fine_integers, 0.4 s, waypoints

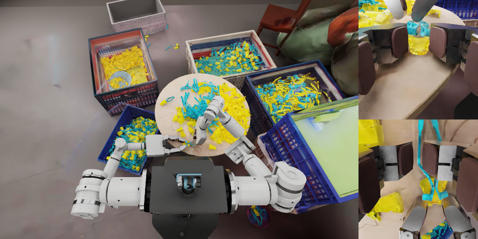R 412 -80 23, 7 10 -99, -100 3 -6, 22. L 384 0 19, 12 -98 -17, -99 -12 -1, 28. Camera -102 27 1354, 46 1 -89, 0 -100 -1
41179,-8038,2317,-21075,21669,404,2200,38405,25,1887,14241,-12771,12088,2820

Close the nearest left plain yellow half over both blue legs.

41224,-8052,2624,-21075,21657,382,2157,38406,24,1890,14247,-12756,12078,2806
